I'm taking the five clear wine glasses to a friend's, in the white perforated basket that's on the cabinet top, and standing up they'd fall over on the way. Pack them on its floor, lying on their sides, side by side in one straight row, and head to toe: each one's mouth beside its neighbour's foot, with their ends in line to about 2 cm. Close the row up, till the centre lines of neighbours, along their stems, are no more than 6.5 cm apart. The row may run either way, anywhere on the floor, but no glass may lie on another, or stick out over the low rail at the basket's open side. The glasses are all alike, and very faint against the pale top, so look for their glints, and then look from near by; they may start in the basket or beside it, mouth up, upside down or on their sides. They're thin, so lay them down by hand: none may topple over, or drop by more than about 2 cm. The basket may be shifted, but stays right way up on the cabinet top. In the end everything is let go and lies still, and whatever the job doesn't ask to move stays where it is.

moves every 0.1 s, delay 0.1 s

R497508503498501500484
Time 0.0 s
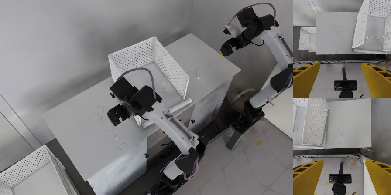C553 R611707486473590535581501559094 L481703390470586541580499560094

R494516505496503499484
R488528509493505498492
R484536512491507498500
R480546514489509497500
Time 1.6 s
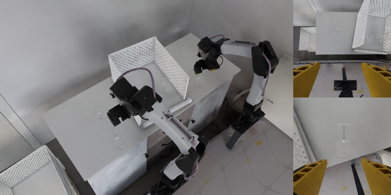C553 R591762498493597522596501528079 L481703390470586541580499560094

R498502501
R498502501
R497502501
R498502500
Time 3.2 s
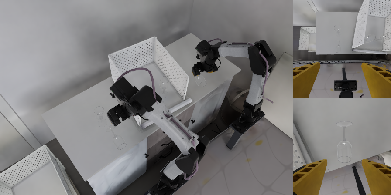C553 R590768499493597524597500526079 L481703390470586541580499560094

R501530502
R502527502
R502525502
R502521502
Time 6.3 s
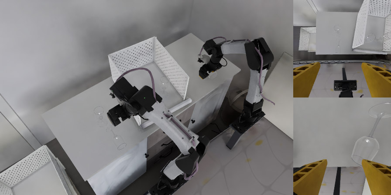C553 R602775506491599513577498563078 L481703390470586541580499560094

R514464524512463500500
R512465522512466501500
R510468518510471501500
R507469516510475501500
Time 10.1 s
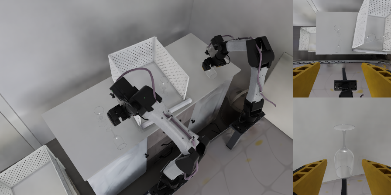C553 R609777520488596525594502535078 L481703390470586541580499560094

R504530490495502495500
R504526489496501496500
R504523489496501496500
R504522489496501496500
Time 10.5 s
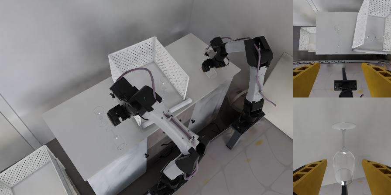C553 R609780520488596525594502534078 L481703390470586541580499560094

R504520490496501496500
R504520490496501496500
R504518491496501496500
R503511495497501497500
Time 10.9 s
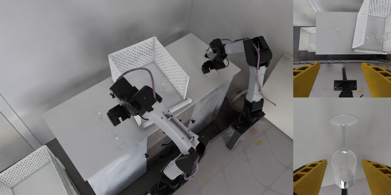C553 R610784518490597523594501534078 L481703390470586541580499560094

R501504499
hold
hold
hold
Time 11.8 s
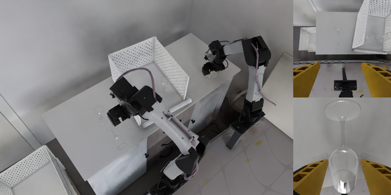C553 R610786517493597521594500533072 L481703390470586541580499560094

R500500501500500500491
R500500501500500500491
R500499501500500500491
R500499501500500500491
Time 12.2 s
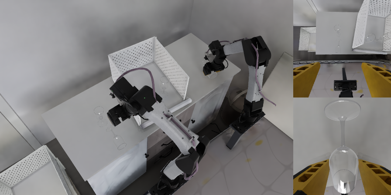C553 R610786517493597521594500533058 L481703390470586541580499560094

R500499501500500500491
R500499501500500500495
R500499501501500500495
R500491501500500500495
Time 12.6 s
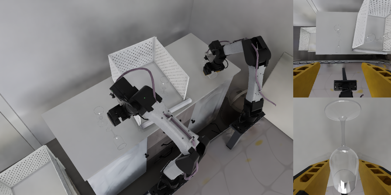C553 R610786517493597521594500533057 L481703390470586541580499560094

R500482500500500500506
R497468502502499501500
R494456505504498502500
R481442510508492504500
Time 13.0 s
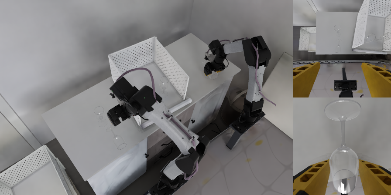C553 R611784515495599516594500533057 L481703390470586541580499560094

R468432517513487506500
R452426516516480508500
R444426512516475509500
R439427508516471509500
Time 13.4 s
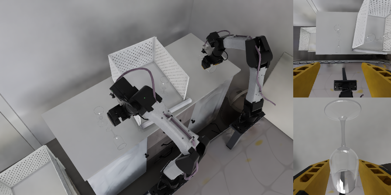C553 R602769518490597521589499545057 L481703390470586541580499560094

R436426506518469509500
R435426502520469509500
R434426499521468509500
R435427495521468508500
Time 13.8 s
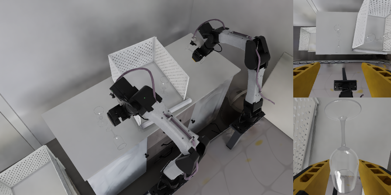C553 R582751521476592530572496570057 L481703390470586541580499560094

R435427494523468508500
R435432491524468507500
R434439488523469506500
R431446486524469505500
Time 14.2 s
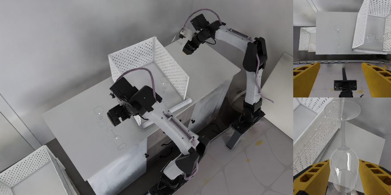C553 R561731520459582539547482586057 L481703390470586541580499560094

R429453484524469505500
R430465481523470503500
R432473479522472502500
R438487479519475499500
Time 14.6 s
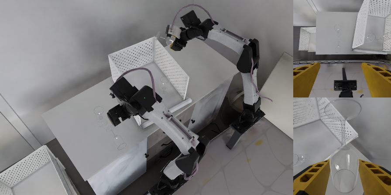C553 R538718515443571542520463591057 L481703390470586541580499560094

R444498480517478498500
R452513485514482495500
R458524488512485493500
R465539490510488490500
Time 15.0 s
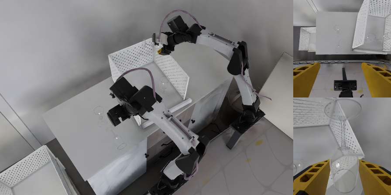C553 R520722509437568537497450587057 L481703390470586541580499560094

R469550490508489487500
R476556490506491486500
R482559489505492485500
R490554489503493485500
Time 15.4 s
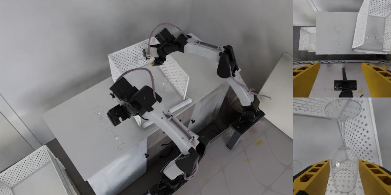C553 R510743505444576532478449583057 L481703390470586541580499560094

R492548491503494487500
R493538494503495490500
R494532497503496493500
R494523500502497496500
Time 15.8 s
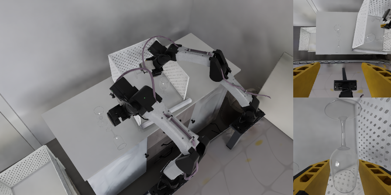C553 R509762502456585529465454582057 L481703390470586541580499560094

R493517503502498498500
R492506503
R494498502
R495492501502499502500
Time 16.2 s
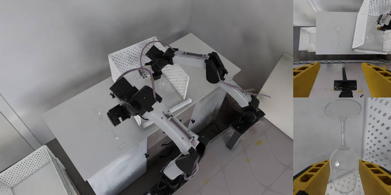C553 R509770502460587528461456581057 L481703390470586541580499560094

R495490501502499502500
R495490501502499502500
R495491501
R497495500
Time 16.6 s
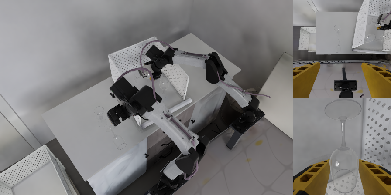C553 R508769502459586529461455580057 L481703390470586541580499560094

R498498499
R498499499
R498499499
hold
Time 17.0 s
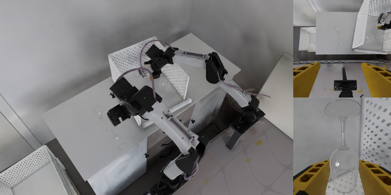C553 R507768502458586530461454580057 L481703390470586541580499560094

R500502499
R501503499
R501502500
hold
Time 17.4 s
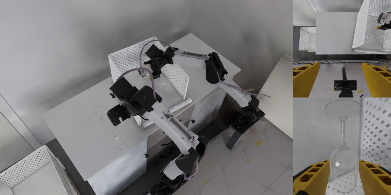C553 R507768502458586529461454580057 L481703390470586541580499560094

hold
R500507501
R499514503499500500500
R499519505
R498521506
R498518507
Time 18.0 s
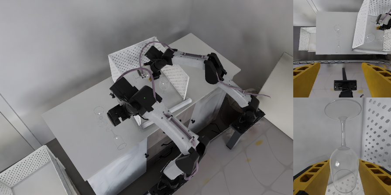C553 R507771502459586529461454580057 L481703390470586541580499560094

R497514508
R496509509
R495505509
R495501509500500503500
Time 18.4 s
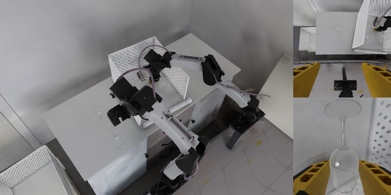C553 R506778503460587528459456580057 L481703390470586541580499560094

R497502509
R499502508
R501501507
R501501506
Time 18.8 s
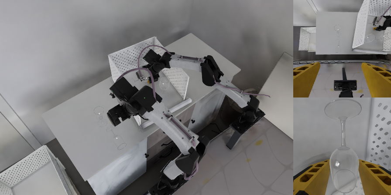C553 R505778504459587529460455580057 L481703390470586541580499560094

R502501506
R502501506
R502501506
R501501505
R500501503
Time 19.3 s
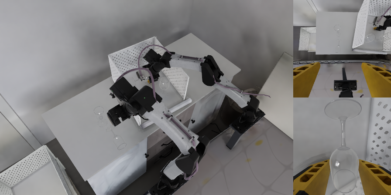C553 R505778504459587528460455580057 L481703390470586541580499560094

hold
hold
hold
R499500500500500501514 L501503508500503501491
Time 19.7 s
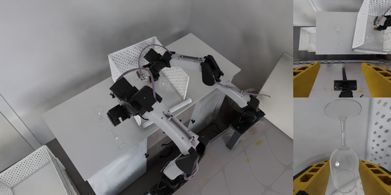C553 R505778505458586528461455580057 L481703390470586541580499560094

R500500500500500500508 L502506516501505503491
L504512527501509505495
R502501499 L507516533501510505500
R502495499500500500500 L511519540502512508500
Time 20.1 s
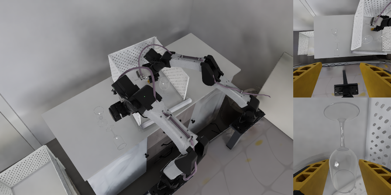C553 R505778505457586528461454580065 L482705397471584545584501554086

R501488500500500501500 L513520545502512510500
R501477500501500502500 L518524550503512513500
R500465500502500504500 L520524554505511515500
R499448501503501506500 L525527555507509517500
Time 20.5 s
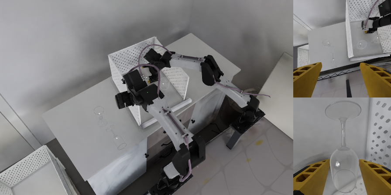C553 R505778505458586528461455580065 L487711416469577556592509538086

R499432501504501508500 L528528554509507518500
R502410500502503511500 L530530549511503518500
R506394500500505513500 L530530543512499517500
R518386497495510514500 L529533533513494514500
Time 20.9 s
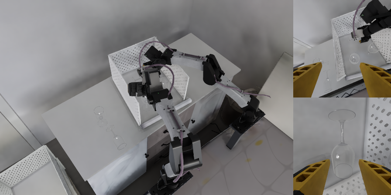C553 R507770504459587527461457581065 L499718438464557574593523528086

R528388495490515516500 L527534525514491511500
R541398493485519515500 L521535512515488506500
R549406491483521514500 L516534504516486502500
R560421489481523510500 L508535493515484498500
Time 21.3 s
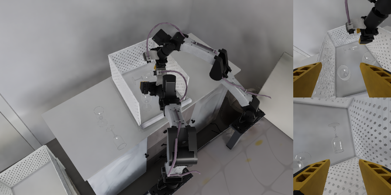C553 R517743503455586523476463590065 L511726449457534584590526535086

R567436486479523507500 L502535486514483496500
R572450486480524505500 L496533480513483494500
R575457486481525504500 L493530478512484493500
R578461485483527503500 L492525478510487494500
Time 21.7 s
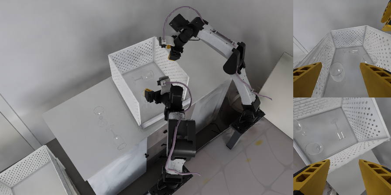C553 R539726501456588517500481598065 L514734447448520583585514551086

R579463484485528504500 L493522480508489494500
R579467482487529504500 L495515485504492496500
R580471481489529503500 L497510491501495498500
R580476480491530503500 L498505495501497499500
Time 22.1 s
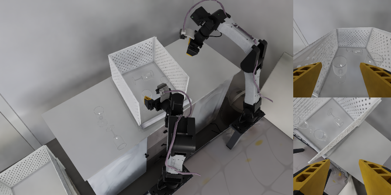C553 R565716498461591515528496596065 L512739442441516579581505559086

R579479479493531503500 L499504496
R574483478496531502500 L500506497
R569485479499530502500 L500506497
R561490480501528501500 L500504498
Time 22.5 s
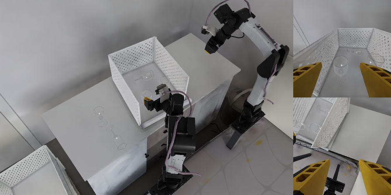C553 R590710493464591521557503582065 L512740441440515578580504560086

R556493482501526500500 L500502498
R547496484501522499500
R540498486502519499500
R527500489501513499500
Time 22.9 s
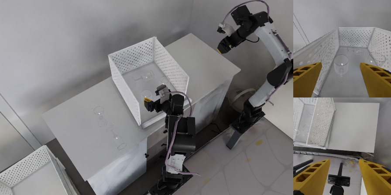C553 R606707489469590531575503566065 L512741441439515578579504561086

R516501491501508499500
R509502493500505499500
R508502494500504499500
R507501494501503499500
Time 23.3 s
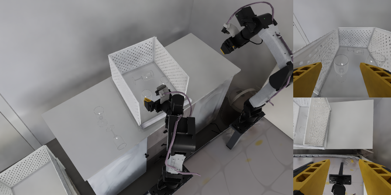C553 R609707488471590534579502561065 L512741441439515578579504561086

R507501494501503499500
R506499495
R504499497
R502500499
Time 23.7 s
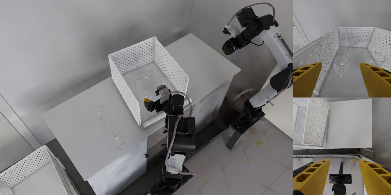C553 R611707486473590535580501559065 L512741441439515578579504561086

hold
hold
hold
L497507504
L494513507
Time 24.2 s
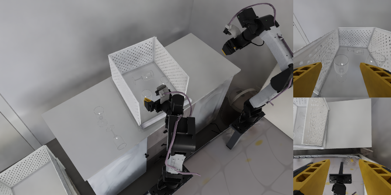C553 R611707486473590535581501559065 L512740441439515578579504561086

L491522511
L488525512499500500500
L486526514
L486525515
